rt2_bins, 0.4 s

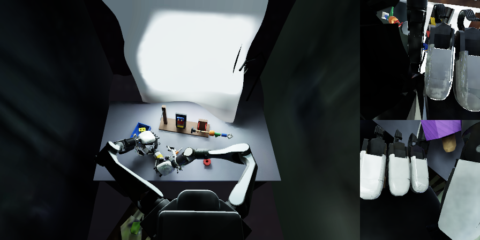R 287 184 29, 23 12 -97, 66 -75 6, 44, tips 42 111 74, 46 40 80, 22 79 11, 36 77 -2, 48 77 -19. L 362 249 25, -40 -49 -77, 75 -66 3, 25, tips 21 -98 80, 21 -46 81, 16 -73 18, 32 -72 8, 49 -71 -4. Camera -127 50 1248, 51 3 -86, 6 -100 0

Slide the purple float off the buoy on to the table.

0 108 110 130 128 129 128 182 128 128 128 128 128 128 128 128 128 128 128 128 128 128 128 128 128 128 128 128 128 228 128 128 128 128 128 128 128 128 128 128 128 128 128 128 128
